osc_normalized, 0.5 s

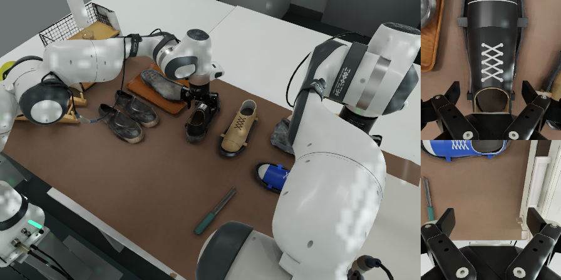R 532 -427 318, -16 -1 -99, 0 -100 1, 87. L 667 83 77, -1 0 -100, 23 -97 0, 87. Camera -6 -375 965, 51 31 -80, 52 -85 1

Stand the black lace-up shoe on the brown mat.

[0.000, 0.000, 0.000, 0.000, 0.000, 0.000, -1.00, -0.002, -0.004, -0.111, 0.000, 0.000, 0.000, -1.00]
